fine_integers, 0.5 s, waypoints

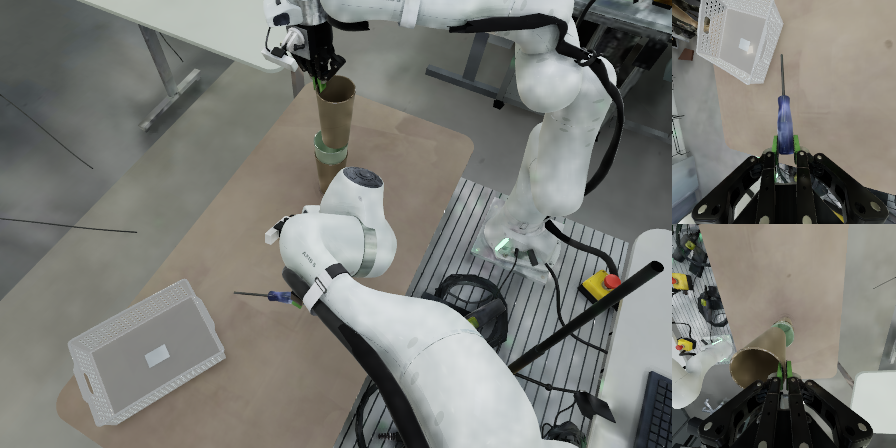R 542 -234 374, -7 1 -100, 99 -9 -7, 4. L 379 155 173, 18 40 -90, 2 -92 -40, 25. Camera 155 420 1056, 24 -45 -86, -88 -47 0
54229,-23371,37445,-22808,-20802,733,395,37853,15456,17255,-27187,279,-2584,2485

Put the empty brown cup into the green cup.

55869,-23561,37701,-22788,-20829,769,0,48767,25362,17452,-25296,-7444,-2785,44
